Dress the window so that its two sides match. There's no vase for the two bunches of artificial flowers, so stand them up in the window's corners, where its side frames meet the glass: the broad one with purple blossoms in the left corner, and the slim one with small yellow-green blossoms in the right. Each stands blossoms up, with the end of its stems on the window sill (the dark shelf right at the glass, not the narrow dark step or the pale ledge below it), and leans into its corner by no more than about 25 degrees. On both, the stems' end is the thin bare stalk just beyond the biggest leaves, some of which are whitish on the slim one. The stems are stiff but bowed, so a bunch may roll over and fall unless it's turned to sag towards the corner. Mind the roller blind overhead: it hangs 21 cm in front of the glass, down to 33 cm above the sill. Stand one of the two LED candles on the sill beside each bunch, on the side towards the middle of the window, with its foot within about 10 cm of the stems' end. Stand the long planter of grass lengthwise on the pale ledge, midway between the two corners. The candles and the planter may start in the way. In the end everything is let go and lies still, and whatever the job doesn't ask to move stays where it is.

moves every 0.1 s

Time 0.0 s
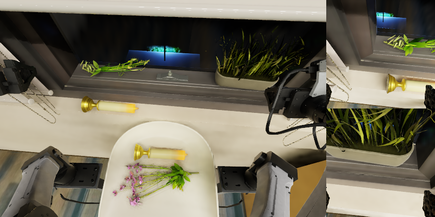C558 R584583318500553585600501499094 L409564321500555584600501499094

L505502501
L511505502500501501500
L525508504502506501500
L532505504505508501500
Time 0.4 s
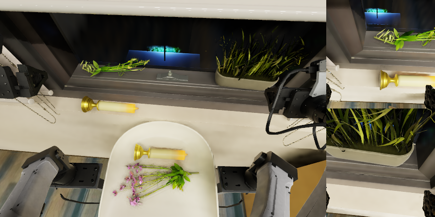C558 R584583318500553585600501499094 L416568321508557581599500490094

L538501507508511501500
L539497510510512500500
L544494514512513498494
L547491518513514496494
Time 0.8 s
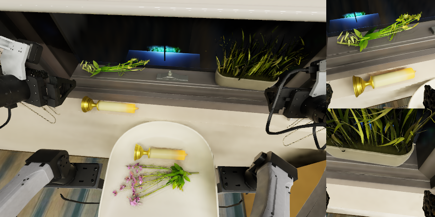C558 R584583318500553585600501499094 L434573321529556578593502464090

L555488521514515494494
L562486523514516492500
L571488523513517492495
L576490523512517491500
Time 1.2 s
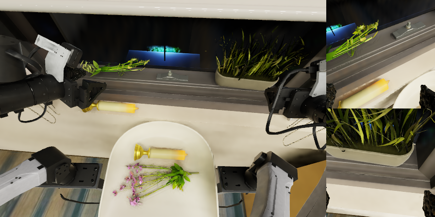C558 R584583318500553585600501499094 L456576324551551569580502440084

L578490521512516490495
L579489519512516489500
L580489516512517488495
L580489514512518487500
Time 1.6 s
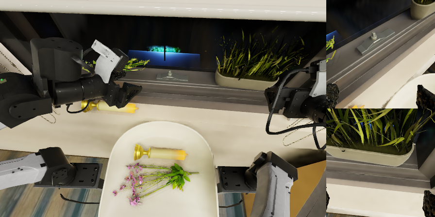C558 R584583318500553585600501499094 L481583328564550558566502425078

L581491513512519488495
L582491510511522488500
L583491511510525489500
L584486513510527489500
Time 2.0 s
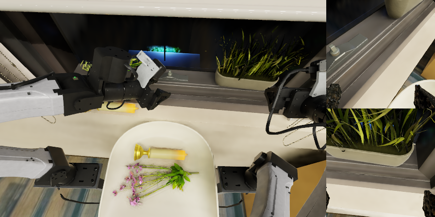C558 R584583318500553585600501499094 L503594332574551544551501414074

L584478517510528487500
L583478518508530488500
L577479522506531489500
L571480526503531490500
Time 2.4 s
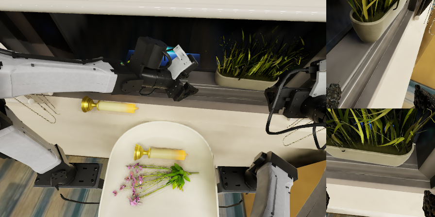C558 R584583318500553585600501499094 L529596340585546524527499404074

L557475529501528491500
L544475529499526493500
L531478521498522496500
L523483516498519497500
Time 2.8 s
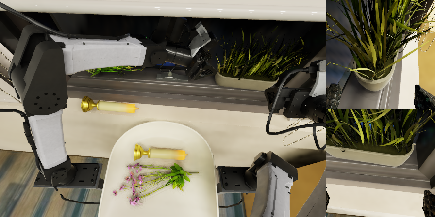C558 R584583318500553585600501499094 L544587353592538507508499400074

L516490510498514499500
L512493509499510499500
L506498505499507499500
L502500501499505500500
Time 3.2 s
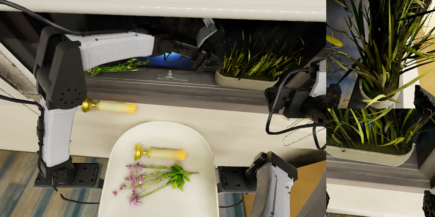C558 R584583318500553585600501499094 L549584356593536500500499400074

L499502500499504500500
L499501500499504500500
L500500501500503500500
L500500502500503500500
